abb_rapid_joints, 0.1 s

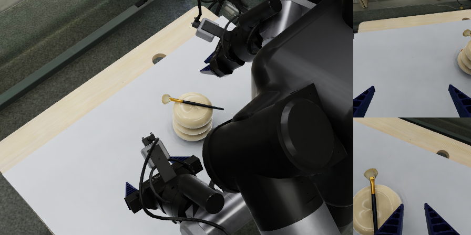R joints -6 -16 26 -119 -6 72 -83, 374 -88 175, 58 25 -77, 43 -90 3, 30. L joints 50 18 -13 -140 10 27 92, 236 218 209, 80 -12 -59, -15 -99 1, 103. Camera -159 511 1203, 39 -36 -85, -69 -73 0
T_ROB_R: MoveAbsJ [-6.1,-15.6,26.2,-119.2,-5.9,71.9,-82.8], vmax, fine, tool0;
T_ROB_R: g_MoveTo 30.3;
T_ROB_L: MoveAbsJ [49.9,18.0,-12.5,-139.7,9.6,27.2,92.2], vmax, fine, tool0;
T_ROB_L: g_MoveTo 103.4;

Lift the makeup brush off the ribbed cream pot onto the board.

T_ROB_R: MoveAbsJ [-12.7,-9.5,31.2,-113.1,-4.5,81.6,-82.4], vmax, fine, tool0;
T_ROB_R: g_MoveTo 30.1;
